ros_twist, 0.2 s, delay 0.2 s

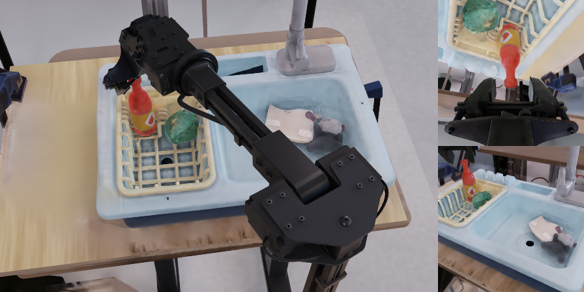R 353 141 147, 47 18 -86, -38 92 -1, 45. Camera -196 120 722, 59 -9 -80, -16 -99 0

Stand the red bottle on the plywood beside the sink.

twist: {linear: {x: 0.011, y: 0.010, z: -0.027}, angular: {x: 0.02, y: 0.00, z: 0.01}}
gripper: {position: 0.044}
